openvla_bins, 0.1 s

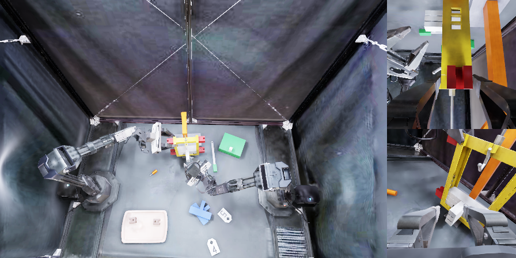R -27 169 1185, -57 -54 62, 70 -71 2, 39. L -98 61 1135, 77 25 59, -6 -89 45, 42. Camera 1236, 0 -45 -89

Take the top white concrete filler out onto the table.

128 127 128 119 132 152 172 128 128 128 128 128 128 2
